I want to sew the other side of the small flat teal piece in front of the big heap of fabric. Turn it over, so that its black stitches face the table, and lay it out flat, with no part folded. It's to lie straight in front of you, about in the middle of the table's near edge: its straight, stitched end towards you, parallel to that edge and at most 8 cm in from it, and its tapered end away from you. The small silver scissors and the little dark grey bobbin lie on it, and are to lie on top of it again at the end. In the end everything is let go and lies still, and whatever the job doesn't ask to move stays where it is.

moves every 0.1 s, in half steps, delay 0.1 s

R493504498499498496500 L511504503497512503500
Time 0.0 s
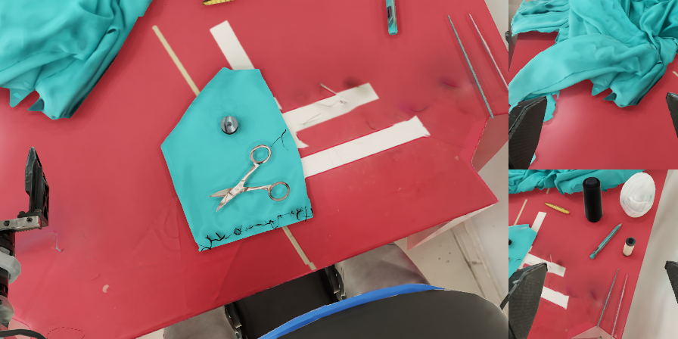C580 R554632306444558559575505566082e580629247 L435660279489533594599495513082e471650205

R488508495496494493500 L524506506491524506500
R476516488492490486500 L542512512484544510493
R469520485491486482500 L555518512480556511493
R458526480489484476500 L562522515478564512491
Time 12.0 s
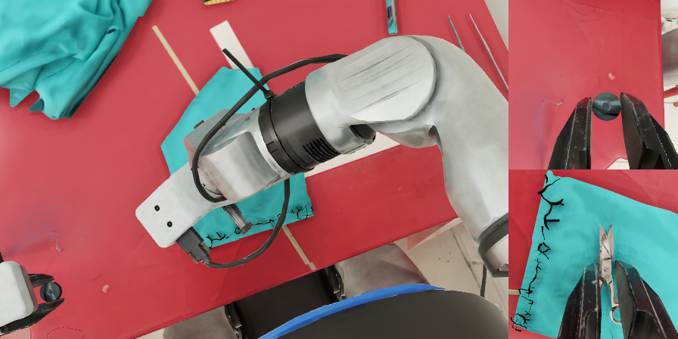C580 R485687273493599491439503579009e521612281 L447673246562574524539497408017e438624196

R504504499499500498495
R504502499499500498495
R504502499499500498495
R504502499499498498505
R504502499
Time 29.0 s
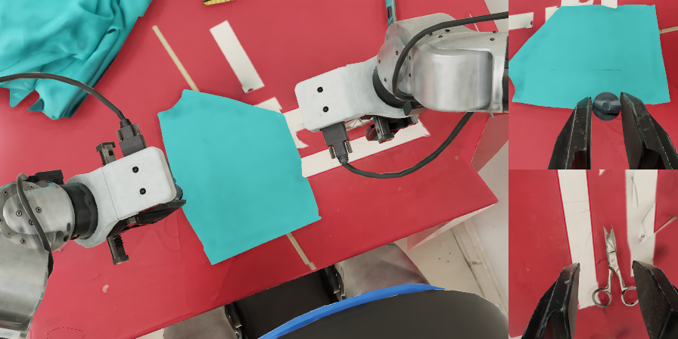C580 R525681292490599492468504595040e564611281 L483673273566572521533498406017e441634218

R510514516509484494505 L530512519495502505490
R503504518508494498500 L510508508
R498496517 L500504500
R498494517
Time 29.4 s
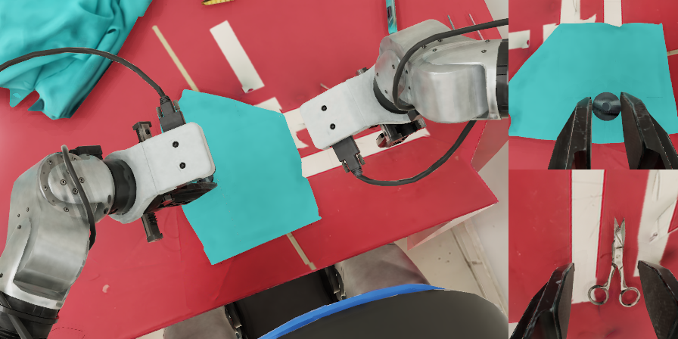C580 R526682291492599493464504593043e563611281 L485674274565574519533495406017e443635223

R498494517 L503498503
R498494517 L503498503
R498496515 L503498503
R498496509 L502498501
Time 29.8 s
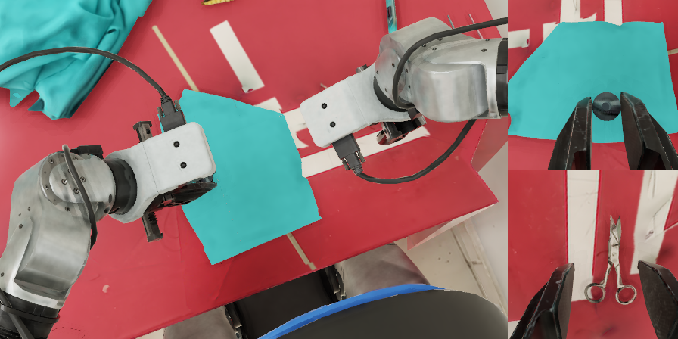C580 R526682293492600495464502593043e563610281 L485674274564574519533496406017e443635223

R498498507
hold
hold
hold
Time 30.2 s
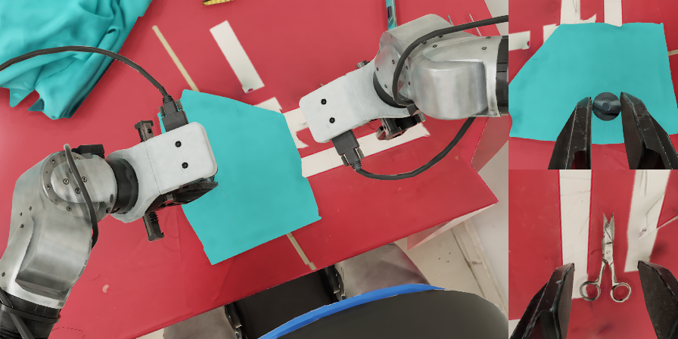C580 R526682294492600495464501593043e563611281 L485674275564574519532497405017e444636224

hold
R501512502500500500495 L502518522500500500505
R501526504500500500495 L504536547
R503532503498500501490 L502558562
R506532500498502499490 L496572561
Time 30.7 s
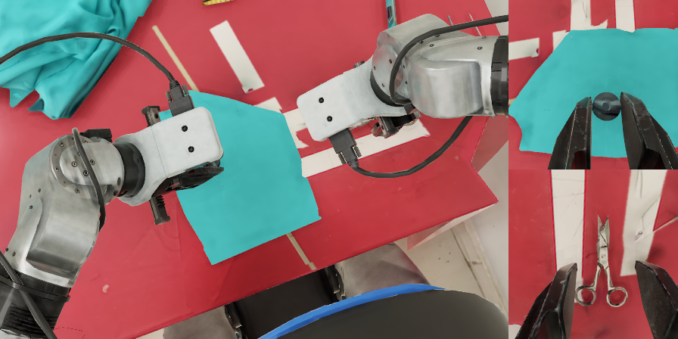C580 R525685295491600496464501593034e562612281 L487680283565573520532497405017e447637230

R506526500499502498490 L493564537
R505524497499500498492 L489552513
R507516496499500498490 L492528500499500502515
R507510494498500499490 L498512501500500500515
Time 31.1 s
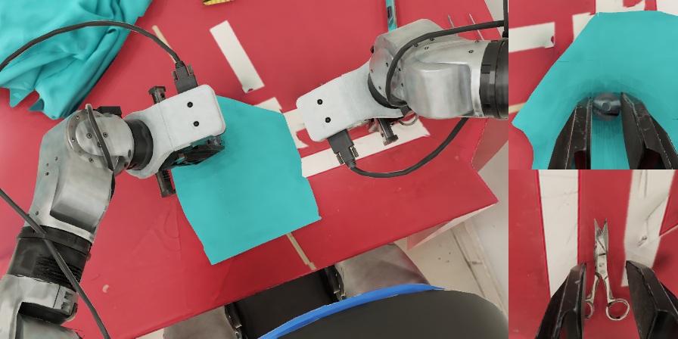C580 R526688295491600496464501593022e561614281 L486687286564574519532497405021e451638235

R505506497499500498490 L498502501500500500510
R507506496499500498491
R507506496499500498493
R505506497499500498494
